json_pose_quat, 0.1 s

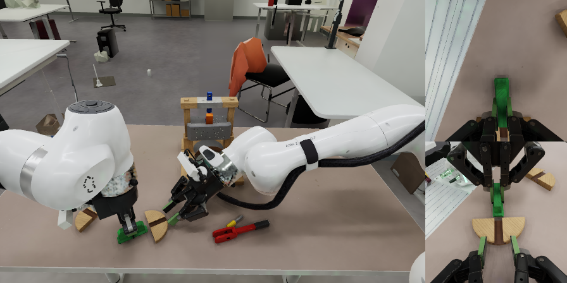R 300 96 25, -41 76 -50, 88 47 0, 34. L 252 187 33, -1 0 -100, 88 48 -1, 14. Camera -78 -1 563, 79 -2 -61, -1 -100 3
{"right": {"position": [0.300, 0.096, 0.025], "rotation": [0.427, -0.447, -0.743, -0.256], "gripper": 0.034}, "left": {"position": [0.252, 0.187, 0.033], "rotation": [0.007, -0.512, -0.859, 0.002], "gripper": 0.014}}

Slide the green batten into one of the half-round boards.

{"right": {"position": [0.299, 0.097, 0.020], "rotation": [0.428, -0.446, -0.742, -0.259]}, "left": {"position": [0.254, 0.182, 0.032], "rotation": [0.006, -0.512, -0.859, 0.002], "gripper": 0.000}}
